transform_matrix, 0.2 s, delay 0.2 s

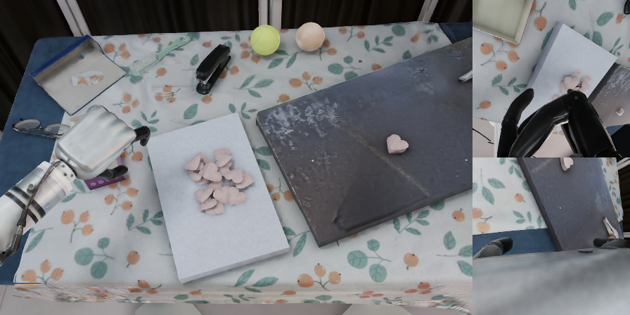R 323 -417 141, 51 44 -74, 85 -9 53, 97, tips -17 71 142, -22 155 140, -27 82 85, -45 82 84, -55 84 62. L 393 255 112, 10 -44 -89, 69 -61 38, 46, tips 31 88 123, 48 127 134, 39 81 78, 58 80 75, 65 81 53. Camera 21 16 740, 50 8 -86, 4 -100 -7
right matrix: -0.167 0.845 0.507 0.323 0.893 -0.088 0.441 -0.417 0.418 0.527 -0.740 0.141; gripper: 0.097; thumb: -0.017 0.071 0.142; index: -0.022 0.155 0.140; middle: -0.027 0.082 0.085; ring: -0.045 0.082 0.084; little: -0.055 0.084 0.062
left matrix: 0.715 0.692 0.097 0.393 0.654 -0.615 -0.441 0.255 -0.246 0.379 -0.892 0.112; gripper: 0.046; thumb: 0.031 0.088 0.123; index: 0.048 0.127 0.134; middle: 0.039 0.081 0.078; ring: 0.058 0.080 0.075; little: 0.065 0.081 0.053

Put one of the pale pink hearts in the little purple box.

right gripper: 0.096
left matrix: 0.792 0.610 0.028 0.412 0.574 -0.728 -0.375 0.212 -0.209 0.313 -0.926 0.095; gripper: 0.042
